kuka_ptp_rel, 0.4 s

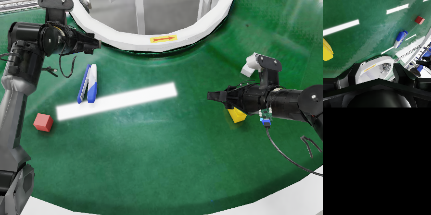R joints 0 91 -64 55 44 -30, 391 -169 188, 51 57 -65, -16 80 57, 61. L joints -13 131 -135 -1 62 0, 575 173 199, 60 -13 -79, 22 98 0, 74. Camera 35 6 829, 47 -4 -88, -9 -100 0

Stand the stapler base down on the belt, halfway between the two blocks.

R: PTP_REL {A1 0.02, A2 0.11, A3 -0.13, A4 -0.01, A5 0.06, A6 -0.02}
R: GRIP(60.6)
L: PTP_REL {A1 -0.18, A2 1.80, A3 -1.34, A4 0.29, A5 0.23, A6 -0.18}
L: GRIP(73.8)
